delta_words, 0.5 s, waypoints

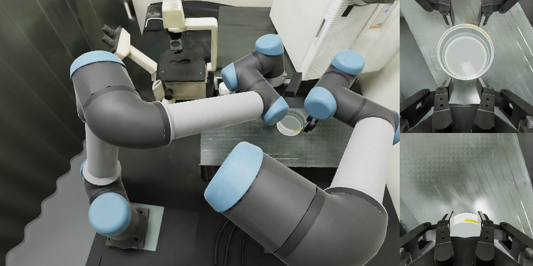R 378 746 480, 0 100 -1, -47 -1 -88, 40. L 278 751 533, 30 94 -16, -46 -1 -89, 40. Camera 953, -1 86 51, 100 1 0

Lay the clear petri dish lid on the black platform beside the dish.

R right 90 up 13 near 6 tipaway 0 close 1 L right 94 up 15 near 10 tipaway 0 close 1
